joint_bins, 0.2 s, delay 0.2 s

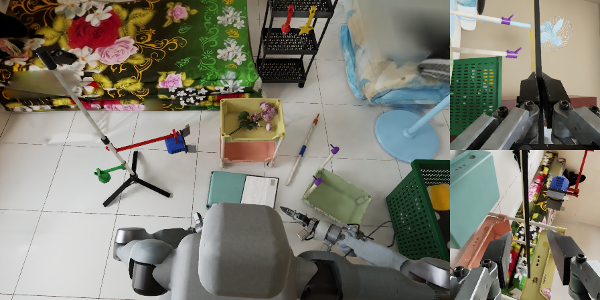R joints -88 2 -7 105 -62 5 45, 296 -224 326, 50 81 -31, -1 36 93, 37. L joints 46 -59 58 -64 -128 5 72, 324 -50 256, 50 -80 32, 0 37 93, 5. Camera -48 40 1535, 45 1 -89, 6 -100 2

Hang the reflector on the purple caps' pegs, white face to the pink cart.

133 140 132 131 124 132 111 90 128 128 128 128 128 128 128 0
